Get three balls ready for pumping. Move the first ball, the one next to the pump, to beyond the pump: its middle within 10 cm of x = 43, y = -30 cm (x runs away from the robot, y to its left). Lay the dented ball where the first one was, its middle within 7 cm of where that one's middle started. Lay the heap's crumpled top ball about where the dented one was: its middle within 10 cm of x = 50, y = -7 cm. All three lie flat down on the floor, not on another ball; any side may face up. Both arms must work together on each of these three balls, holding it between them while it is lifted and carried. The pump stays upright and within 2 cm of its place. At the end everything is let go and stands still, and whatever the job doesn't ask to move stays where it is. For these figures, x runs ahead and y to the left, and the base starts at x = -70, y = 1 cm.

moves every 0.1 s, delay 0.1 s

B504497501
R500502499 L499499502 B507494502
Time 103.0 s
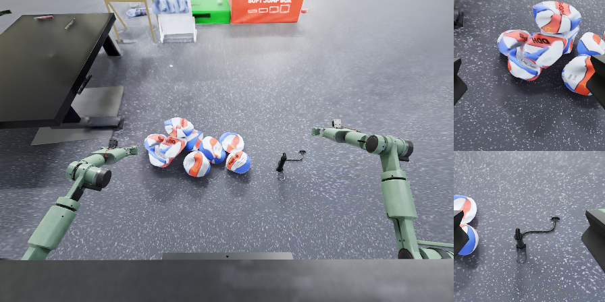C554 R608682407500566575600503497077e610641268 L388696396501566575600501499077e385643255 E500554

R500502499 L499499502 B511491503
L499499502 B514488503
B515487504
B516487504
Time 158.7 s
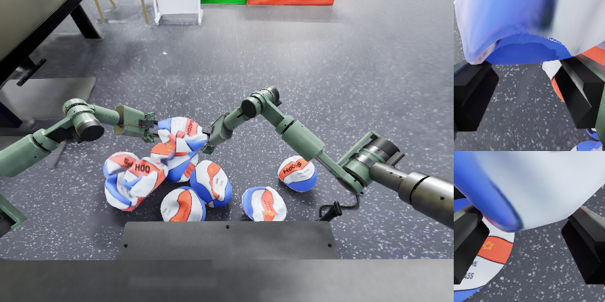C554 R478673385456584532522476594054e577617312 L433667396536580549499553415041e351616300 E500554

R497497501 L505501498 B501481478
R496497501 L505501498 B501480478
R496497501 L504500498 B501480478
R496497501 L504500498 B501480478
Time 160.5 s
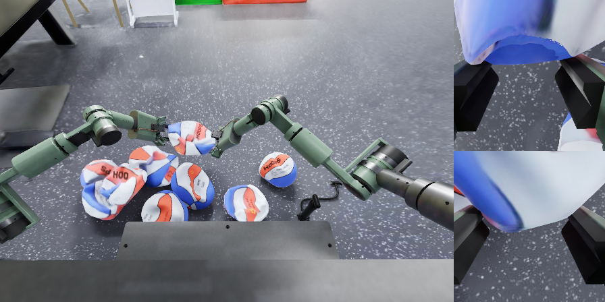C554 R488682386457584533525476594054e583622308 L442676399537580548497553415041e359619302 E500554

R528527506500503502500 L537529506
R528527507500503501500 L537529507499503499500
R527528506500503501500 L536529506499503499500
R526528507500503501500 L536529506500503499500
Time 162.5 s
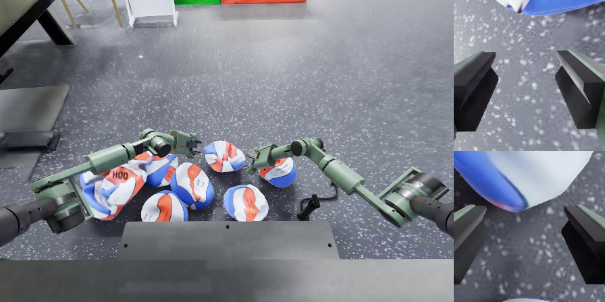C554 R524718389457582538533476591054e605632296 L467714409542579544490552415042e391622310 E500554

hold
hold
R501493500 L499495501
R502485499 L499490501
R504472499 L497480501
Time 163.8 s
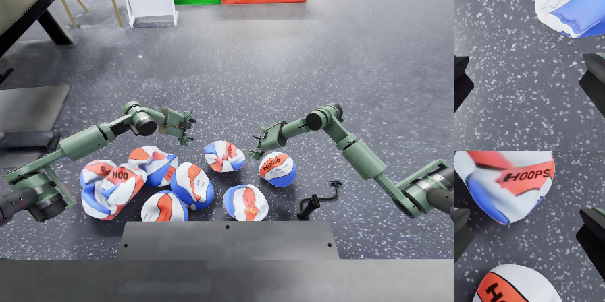C554 R527683388457582537533476591072e615629300 L465684409543579543490552415072e378617314 E500554

R501497500 L499497501
hold
hold
hold
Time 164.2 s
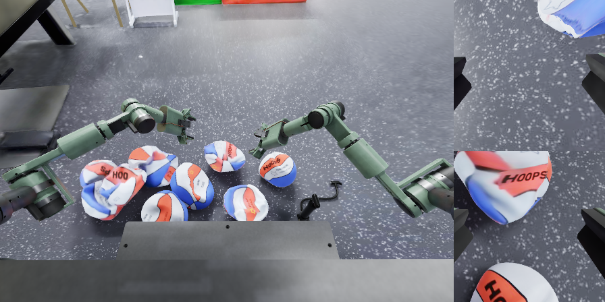C554 R527681388457582538533475591073e615628300 L465682410543579543490552415073e377616315 E500554

hold
hold
hold
hold
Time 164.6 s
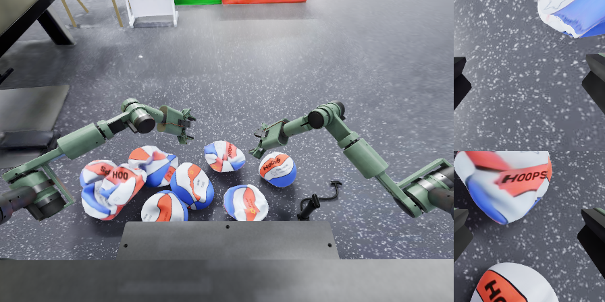C554 R527681388457582538533475591073e615628300 L465682410543579543490552415073e377616315 E500554

hold
hold
hold
hold
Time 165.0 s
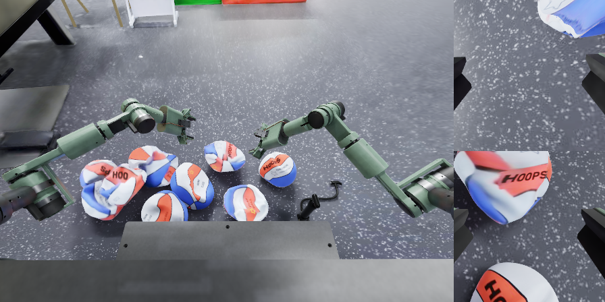C554 R527681388457582538533475591073e615628300 L465682410543579543490552415073e377616315 E500554

hold
hold
hold
hold
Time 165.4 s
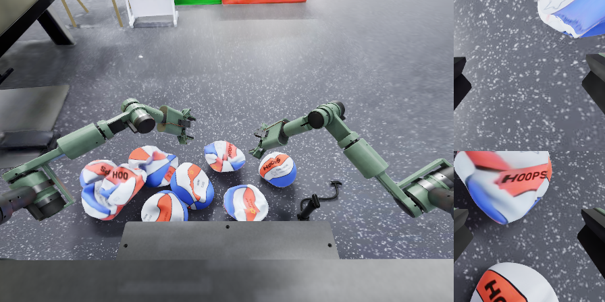C554 R527681388457582538533475591073e615628300 L465682410543579543490552415073e377616315 E500554

done
